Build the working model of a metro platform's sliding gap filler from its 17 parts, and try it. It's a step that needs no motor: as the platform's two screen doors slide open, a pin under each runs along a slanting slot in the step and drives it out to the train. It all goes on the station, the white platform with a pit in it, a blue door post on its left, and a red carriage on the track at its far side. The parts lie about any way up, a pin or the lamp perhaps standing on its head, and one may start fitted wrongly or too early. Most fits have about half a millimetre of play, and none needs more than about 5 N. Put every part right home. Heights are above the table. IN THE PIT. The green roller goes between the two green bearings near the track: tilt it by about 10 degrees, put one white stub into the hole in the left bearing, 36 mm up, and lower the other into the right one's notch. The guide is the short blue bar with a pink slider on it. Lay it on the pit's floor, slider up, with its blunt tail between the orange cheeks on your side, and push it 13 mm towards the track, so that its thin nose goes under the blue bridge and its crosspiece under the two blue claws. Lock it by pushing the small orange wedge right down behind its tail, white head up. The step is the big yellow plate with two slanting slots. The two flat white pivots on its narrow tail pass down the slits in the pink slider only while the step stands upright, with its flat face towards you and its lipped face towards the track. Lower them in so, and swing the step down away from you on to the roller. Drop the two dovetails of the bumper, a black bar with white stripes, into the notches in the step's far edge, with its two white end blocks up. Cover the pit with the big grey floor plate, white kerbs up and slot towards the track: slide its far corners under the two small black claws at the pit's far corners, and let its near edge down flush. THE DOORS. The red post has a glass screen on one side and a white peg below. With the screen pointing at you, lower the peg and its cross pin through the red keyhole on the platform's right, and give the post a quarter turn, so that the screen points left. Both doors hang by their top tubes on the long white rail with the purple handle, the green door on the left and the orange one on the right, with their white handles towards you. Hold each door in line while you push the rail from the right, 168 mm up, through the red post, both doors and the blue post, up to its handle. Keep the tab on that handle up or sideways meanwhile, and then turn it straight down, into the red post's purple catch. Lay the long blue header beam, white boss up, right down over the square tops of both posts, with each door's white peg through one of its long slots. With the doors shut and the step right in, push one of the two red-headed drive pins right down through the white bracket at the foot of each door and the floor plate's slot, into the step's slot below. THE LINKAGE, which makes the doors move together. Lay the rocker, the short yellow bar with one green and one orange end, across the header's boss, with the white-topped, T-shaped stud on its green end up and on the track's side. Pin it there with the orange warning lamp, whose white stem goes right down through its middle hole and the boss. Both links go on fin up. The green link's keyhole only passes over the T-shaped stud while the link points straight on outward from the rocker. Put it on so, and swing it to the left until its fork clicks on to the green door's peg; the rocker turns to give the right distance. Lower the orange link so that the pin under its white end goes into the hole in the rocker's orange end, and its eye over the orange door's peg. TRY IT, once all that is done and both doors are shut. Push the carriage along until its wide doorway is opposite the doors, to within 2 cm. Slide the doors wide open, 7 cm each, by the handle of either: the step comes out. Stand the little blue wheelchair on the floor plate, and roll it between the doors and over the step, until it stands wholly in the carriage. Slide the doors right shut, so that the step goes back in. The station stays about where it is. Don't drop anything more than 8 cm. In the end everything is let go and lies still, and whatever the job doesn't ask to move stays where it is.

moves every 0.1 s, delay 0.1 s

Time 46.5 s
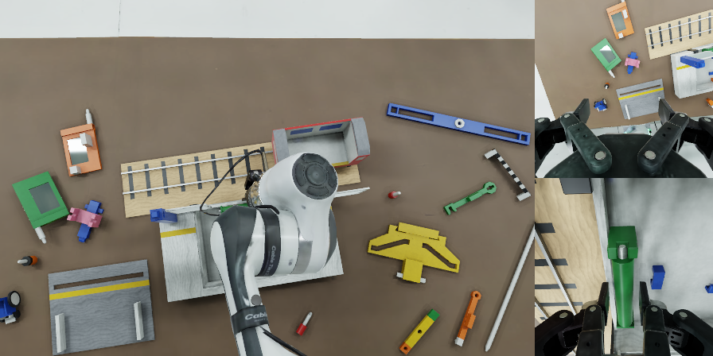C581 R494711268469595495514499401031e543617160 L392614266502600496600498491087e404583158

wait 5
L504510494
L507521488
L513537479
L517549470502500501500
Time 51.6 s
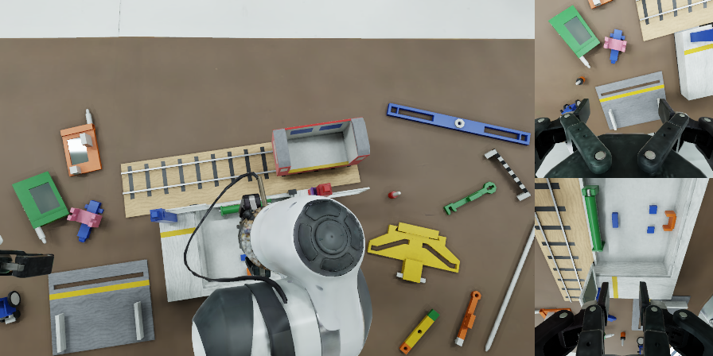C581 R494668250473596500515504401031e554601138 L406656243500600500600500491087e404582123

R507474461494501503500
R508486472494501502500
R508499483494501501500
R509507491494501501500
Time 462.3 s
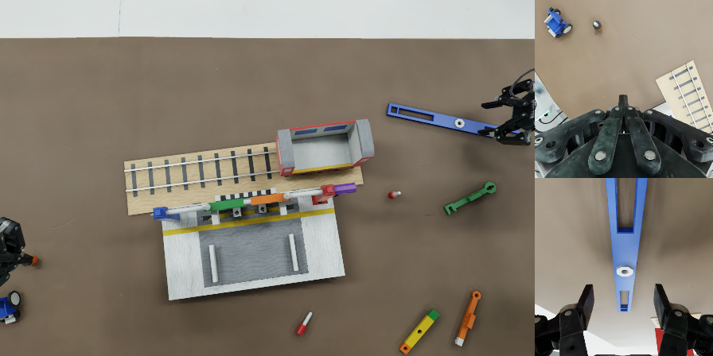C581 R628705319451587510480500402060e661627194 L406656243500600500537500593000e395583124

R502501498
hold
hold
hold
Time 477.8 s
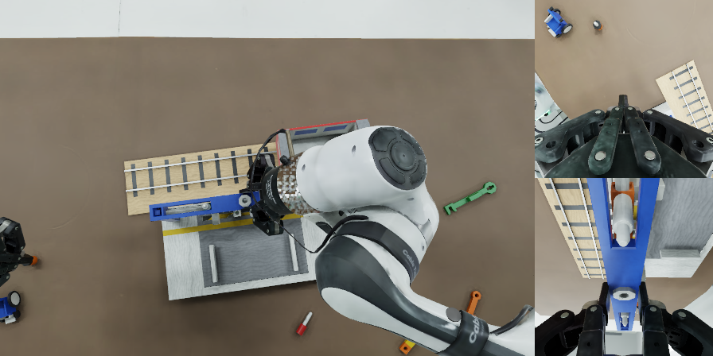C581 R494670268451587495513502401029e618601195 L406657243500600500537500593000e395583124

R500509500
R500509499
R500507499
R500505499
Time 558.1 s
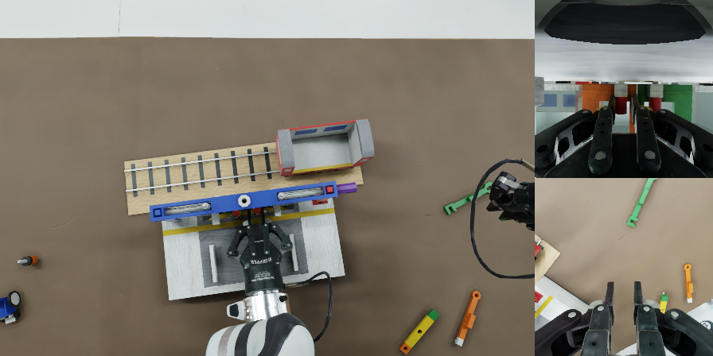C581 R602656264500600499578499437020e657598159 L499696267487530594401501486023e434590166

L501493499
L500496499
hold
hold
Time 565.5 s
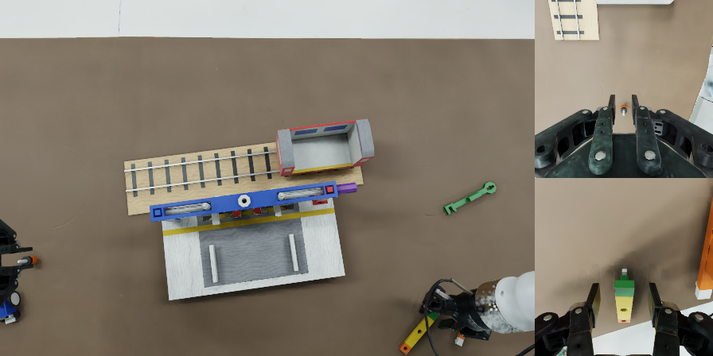C581 R597715208475592471577501436048e679621132 L406656243500600499514499401023e386584124

R501502501
hold
hold
hold
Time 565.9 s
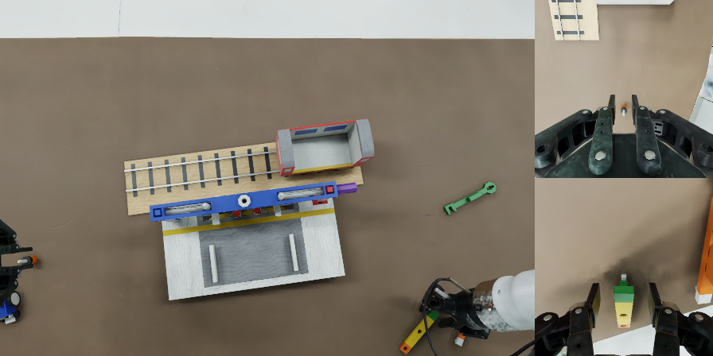C581 R597716208477593471577499436048e678618133 L406656243500600499514499401023e386584124

R499498500
R499498500
R499498500
R499498500
R499498500
R499498500
R499498500500500501460
R499498500500500501460
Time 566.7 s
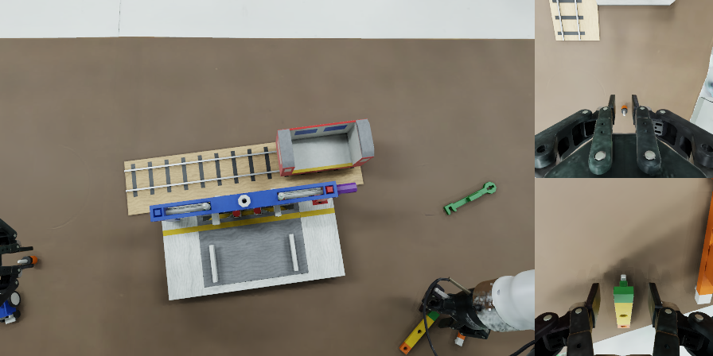C581 R597716208477593471577499436048e678618133 L406656243500600500514500401023e386584124

R499498500500500501460
R499498500500500501470
R499498500500500501482
R499498500500500501482
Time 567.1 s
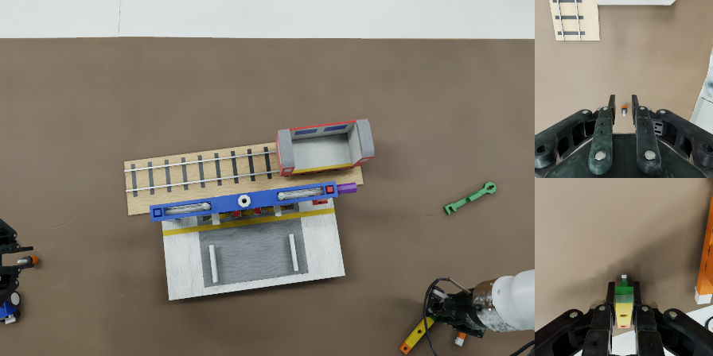C581 R597716208477593471577499436018e678618133 L406656243500600500514500401023e386584124

R499498500500500501482
R499498500
R499498500
R499498500
R499499499
R499499499
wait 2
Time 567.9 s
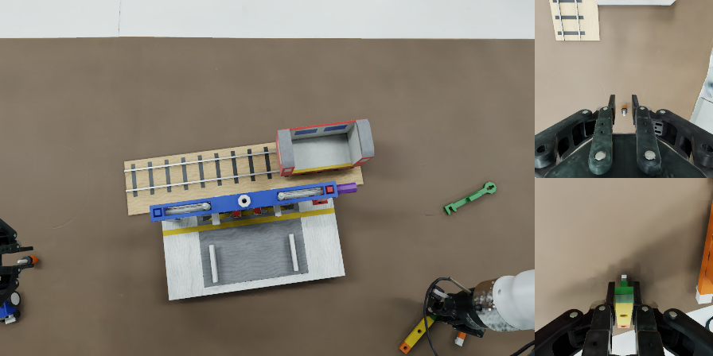C581 R597716208476593471577500436018e678618133 L406656243500600500514500401023e386584124

hold
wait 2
R500490499 L505500500498495495509
R500479499 L511500500497489490509
R494465502500501502490 L523500500493479481508
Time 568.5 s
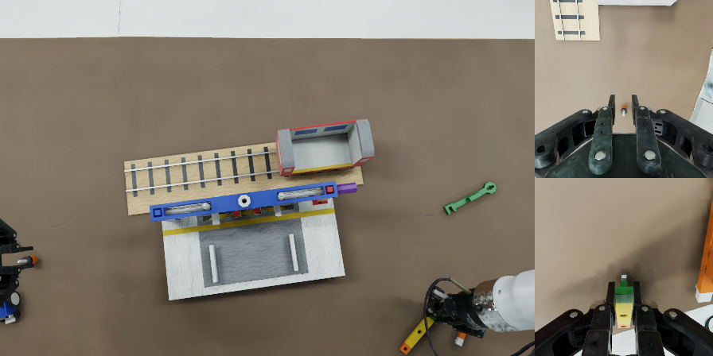C581 R597714208476593471577500437018e679619133 L407657243503600499518499402031e386584124

R489456506501502504490 L531499502490472474500
R469457515503504510490 L536498504486467471500
R451462522505506515490 L536498507483466470500
R434467528506507520490 L537499508478466471500
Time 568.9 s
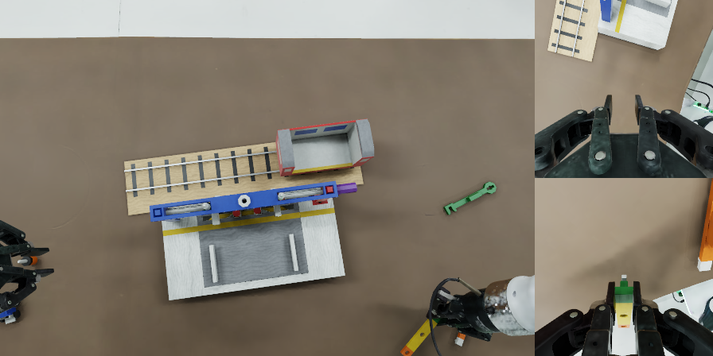C581 R592704210470592473576505436018e679620132 L416657241528596495541483410032e385584125

R422468532506508522490 L538499509475467471500
R416468533506508524490 L538499508472469472500
R415468533505507525490 L538498508469471473500
R416469533505507525490 L538498507467474473500
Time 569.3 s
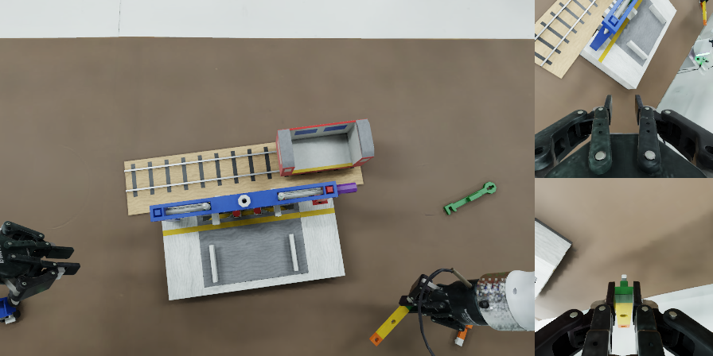C581 R572694219450585483568527432018e682625139 L427656242559580489557449436032e386583130

R417468533505507525490 L538498507465476473500
R417468533505508525490 L538499507463479473500
R418468533505508525490 L538499507461481473500
R418469533506508524490 L538499508460484474500
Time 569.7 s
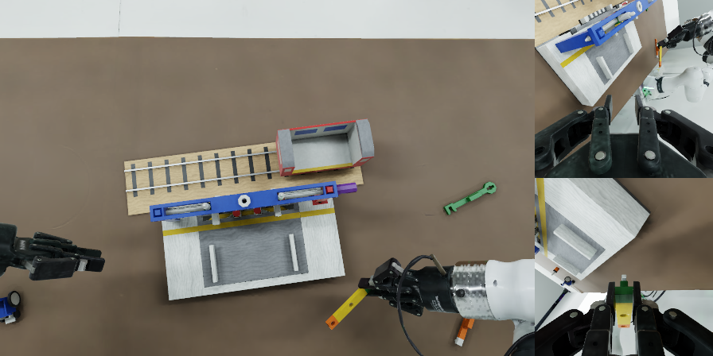C581 R546683230426567495551550431018e682630157 L440655242585550483547414481032e391582141

R419469534506507524490 L537499509459486474500
R419470535507507523490 L536499510458490474500
R420470536508507522490e459499578 L535500510458492474500
R420471536509508521490e450498578 L533501511459496475500
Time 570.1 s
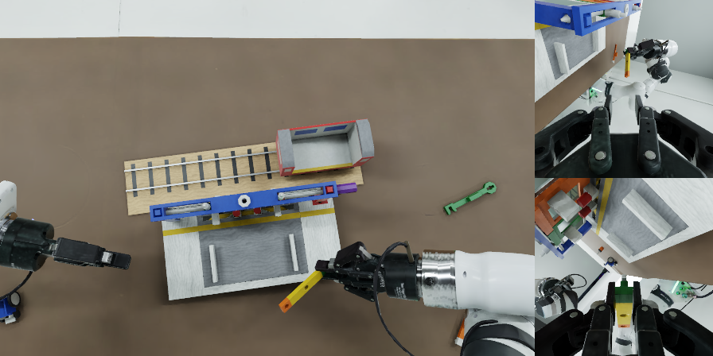C581 R526674238413549503533564430018e677632174 L450654241596521480525405520032e397582152

R420471536510508521490 L532502512460498476500
R428475533510508518490 L536500510469499481500
R434477530510507515490 L541498507477500486500
R450481524509505511490 L539495504488500491500
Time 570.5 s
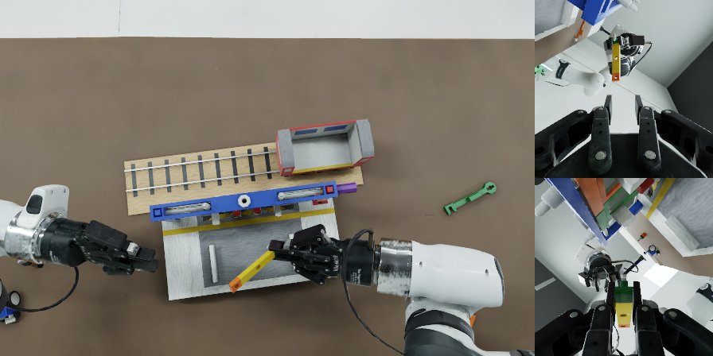C581 R501665248404524513509573432018e662635196 L463655242598489481503419558032e406585166

R463483520509504507490 L533490501494500494500
R480487514508503504490 L518489503498499496500
R491489509507502502490 L507491506500498497500
R497492504506502500490 L501492507500497498500
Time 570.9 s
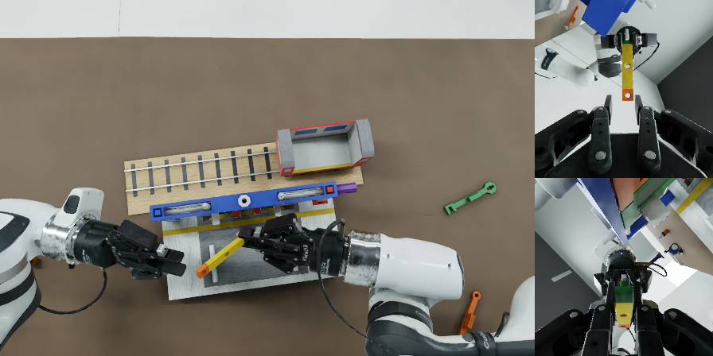C581 R493663252403518517502575434018e653636205 L471655241597485479502422562032e410586168

R498492502506501500490 L500492508501497498500
R498493500506501500490 L500492508501497498500
R498493500506501500490 L500492508501497498500
R497495500505501499490 L500493506501497498500
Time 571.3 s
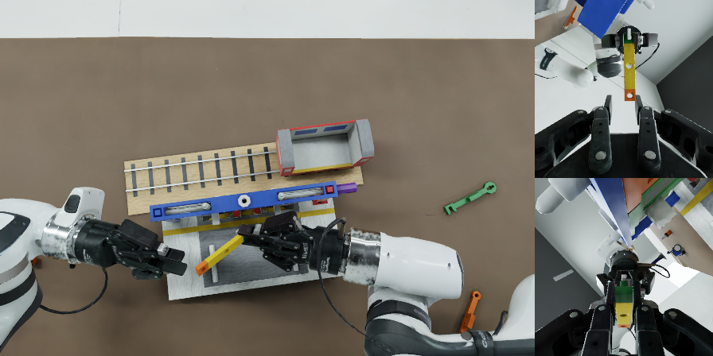C581 R493662253403516518501576435018e652636205 L471654242597484480500422562032e410586168

R497498499503500499490 L500495504
R497500499 L499496502
R498501500
hold
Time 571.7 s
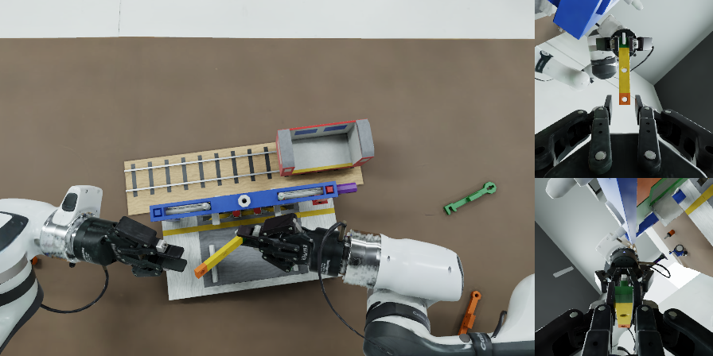C581 R492661253403515518501578437018e652636205 L471653243597484481499421562032e409585167

hold
hold
hold
hold
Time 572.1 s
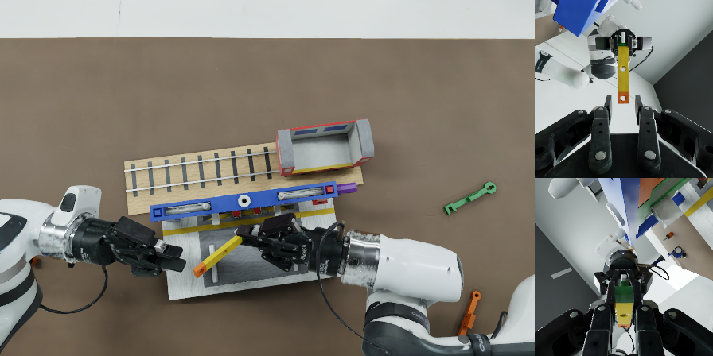C581 R492661253403517518502578438018e651634205 L471652243597483482498421562032e409585167

hold
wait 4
L511499498
L521497496501501501500
L528495494
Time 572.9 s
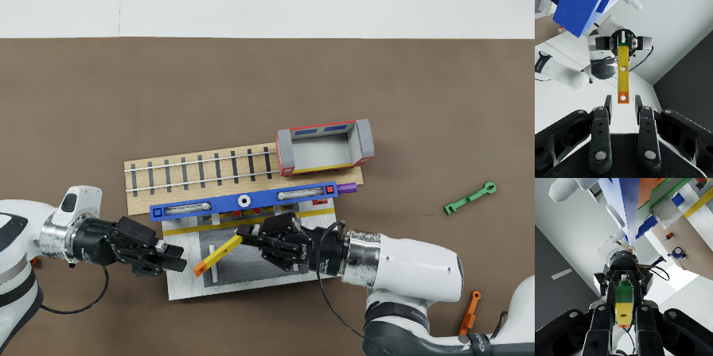C581 R492661253403517519502578438018e651634205 L472652243597483482498421562032e409585167

L531494492
L526495493
L520496494
L512498496
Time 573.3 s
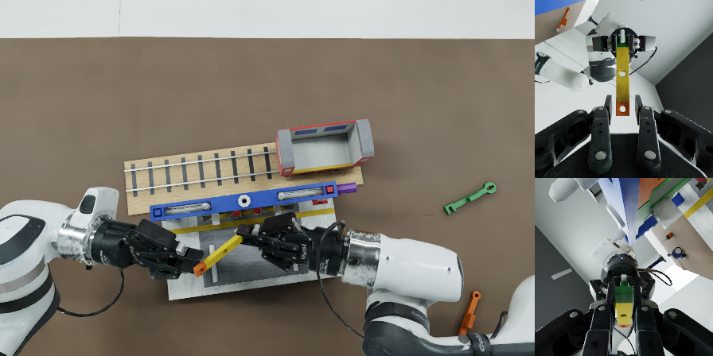C581 R492661253403517519502578438018e651634205 L480651241597484481499421561032e409585165

L506500497
L503500498
L502501499
L502501499
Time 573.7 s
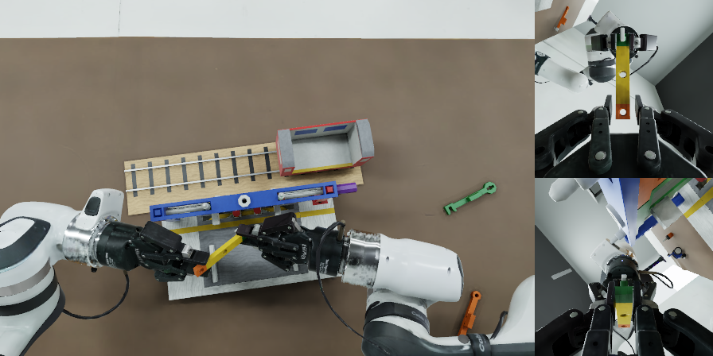C581 R492661253403517519502578438018e651634205 L482651241597484481499421561032e409584164

L502501499
L502501499
hold
hold
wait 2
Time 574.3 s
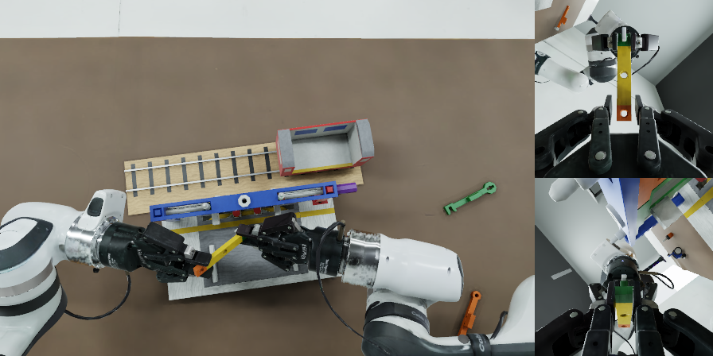C581 R492661253403517519502578438018e651634205 L483651241597484481499421561032e409584164

L499500500500500500468
L499500500500500500468
L500500500500500500469
L500500499500500500481
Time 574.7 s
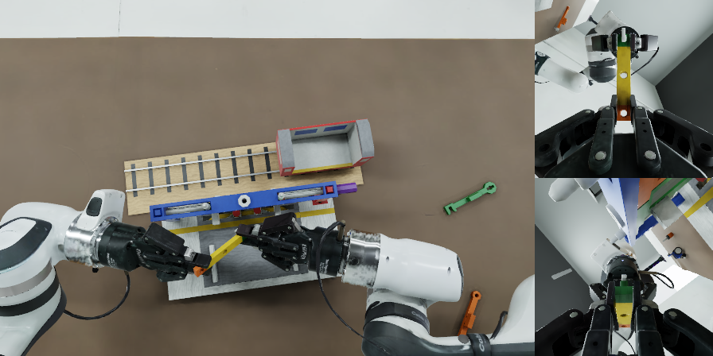C581 R492661253403517519502578438018e651634205 L482651241597484481499421561018e409584164

L500500499500500500482
L500500500500500500482
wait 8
R500500500501500500514
R500500500501500500513
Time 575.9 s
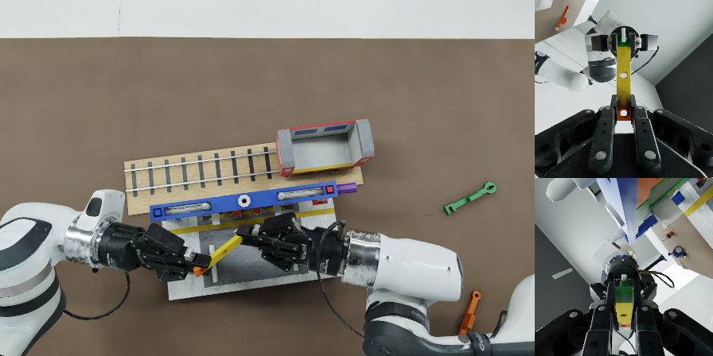C581 R492661253403516518501578437018e651635205 L482651241597484481499421562018e409584164

R500500500501500500513
R500500500501500500505
hold
hold
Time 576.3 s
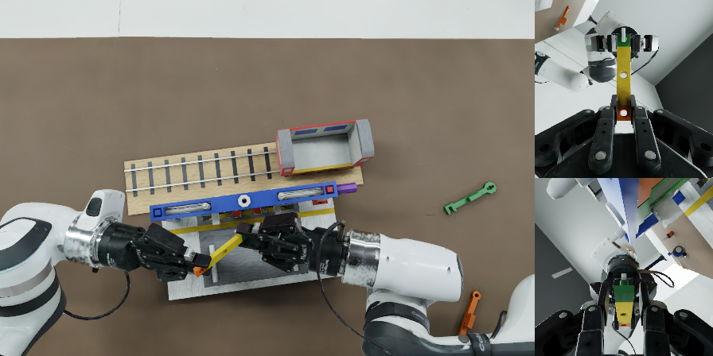C581 R492661253403516518501578438031e651635205 L482651241597484481499421562018e409584164

hold
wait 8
R511498498
R522496496
R545493492499501498500
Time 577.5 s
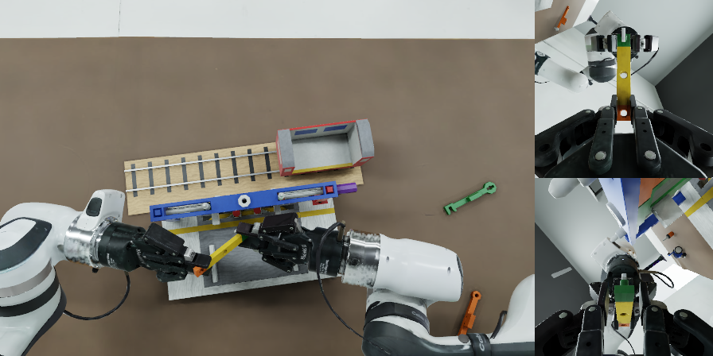C581 R492661253403516518501579438031e653635204 L482651241597484481499421562018e409584164

R566490487499500497500
R582492489499499487500 L502498502504497504490
R591495492499498479500 L503496504508494508490
R591497496498498471500 L506491506515491514490
